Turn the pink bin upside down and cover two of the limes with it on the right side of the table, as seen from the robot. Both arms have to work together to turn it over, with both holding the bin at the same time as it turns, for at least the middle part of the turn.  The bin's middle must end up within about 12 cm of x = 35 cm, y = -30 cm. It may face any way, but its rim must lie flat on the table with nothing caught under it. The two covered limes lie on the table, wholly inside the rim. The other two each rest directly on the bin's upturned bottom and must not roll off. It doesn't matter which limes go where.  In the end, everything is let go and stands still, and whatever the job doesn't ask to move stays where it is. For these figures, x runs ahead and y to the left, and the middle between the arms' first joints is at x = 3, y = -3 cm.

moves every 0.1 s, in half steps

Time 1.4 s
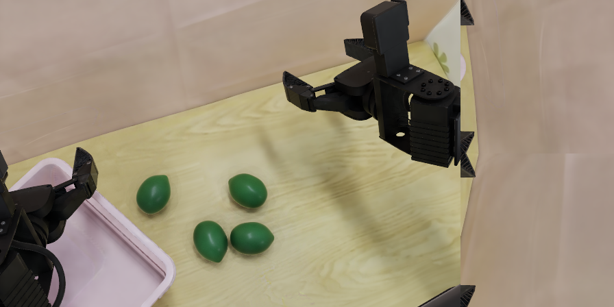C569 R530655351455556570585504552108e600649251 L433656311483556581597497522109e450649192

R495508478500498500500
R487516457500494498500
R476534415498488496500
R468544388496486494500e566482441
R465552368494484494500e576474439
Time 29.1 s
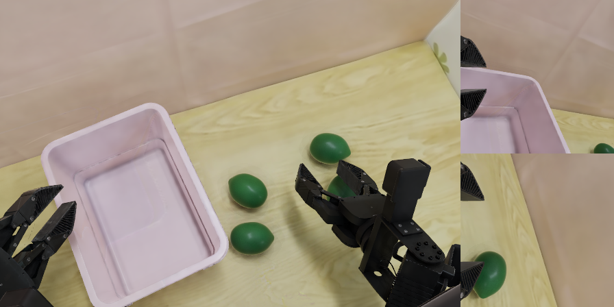C569 R537681315468555577594529518069e624634214 L442651291528551581542570442027e454642162

L421546427470486526500e512488473
L440534442477488518500e509492479
L464518464487492511500e505494488
L487508485494498504500e502498494
L498502496
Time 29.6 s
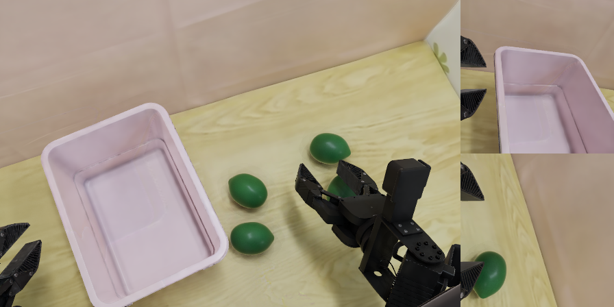C569 R537681315468555577594529518069e624634214 L432657281516564575538566435027e456641159

hold
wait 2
R498498504500498502500e502500502
R493490515506496504500e500502504
R486476529514494503500e497506508
R477464542522490504500e493512515
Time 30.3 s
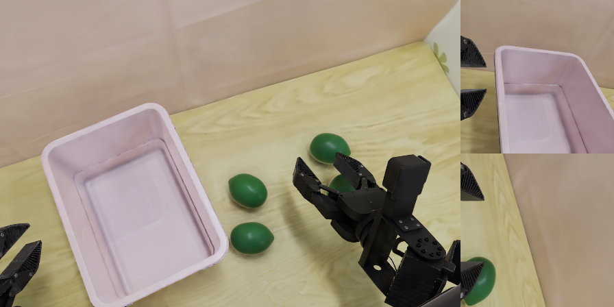C569 R535678319464549579593529524069e623635215 L432657281516565575537566435027e456641159

R465450552528486506500e491514521
R460440555532482506500e488518523
R450428556538478505500e486520527
R445422552544474505500e484520531
R437418540546468501500e482522533
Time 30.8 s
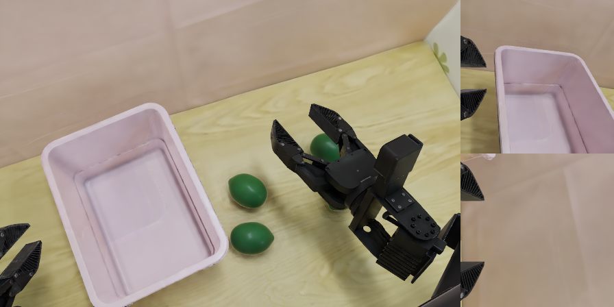C569 R522661331445520581583520552069e620639221 L432657281516565575537566435027e456641159

R430422525546464497500e480522535
R427422513550460493500e478522538
R426436497549458489500e479520540
R427452483547456483500e479518542
R428470471545454477500e479518544
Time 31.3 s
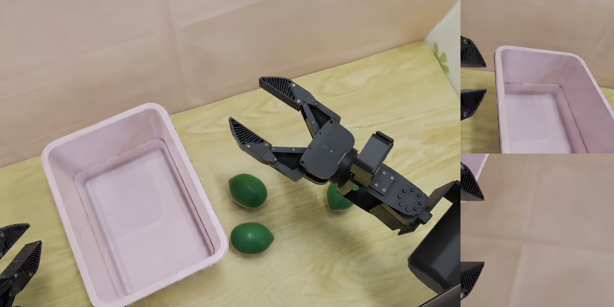C569 R502646328417498556555484582069e615644230 L432657281516565575537566435027e456641159

R433490464544454473500e477516544
R443510462540456471500e477514544
R453530461536458468500e479512542
R464544464534460464500e479510540
R476554470530464464500e480508537
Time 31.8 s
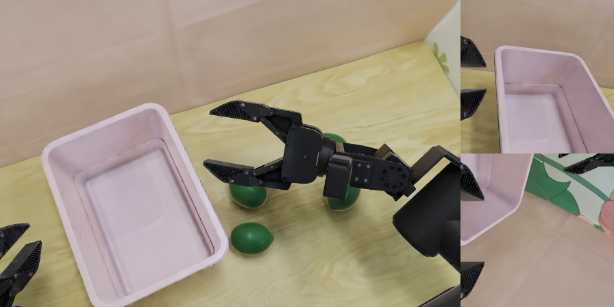C569 R489653316403513519509446583069e610647239 L432657281516565575537566435027e456641159

R488560477526470464500e482506533
R497560484522474466500e484504529
R503554490518478471500e486504527
R506544496514482475500e490502523
R506532498509488481500e491502517
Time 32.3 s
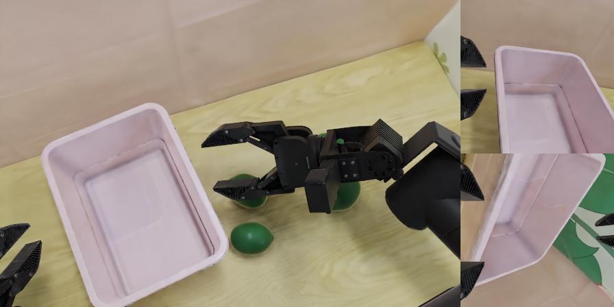C569 R489668311408538503476435572069e607648245 L432657281516565575537566435027e456641159

R504516502505494490500e495500510
R502504502e498500504
R500500504
hold
hold
